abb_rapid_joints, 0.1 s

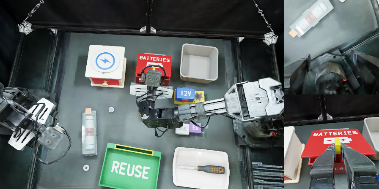R joints 6 29 1 -66 87 122, 153 -29 159, 92 -7 -38, -7 -100 0, 10. L joints -32 -38 36 1 82 -4, -90 305 221, -7 -11 -99, -88 48 1, 72. Camera -182 12 923, 30 0 -95, 4 -100 1
T_ROB_R: MoveAbsJ [5.7,29.5,0.6,-66.0,87.3,122.2], vmax, fine, tool0;
T_ROB_R: g_MoveTo 9.6;
T_ROB_L: MoveAbsJ [-32.0,-37.8,36.3,0.8,82.4,-4.4], vmax, fine, tool0;
T_ROB_L: g_MoveTo 72.2;

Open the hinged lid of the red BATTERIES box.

T_ROB_R: MoveAbsJ [1.5,22.8,-2.0,-56.2,82.3,112.5], vmax, fine, tool0;
T_ROB_R: g_MoveTo 0.0;
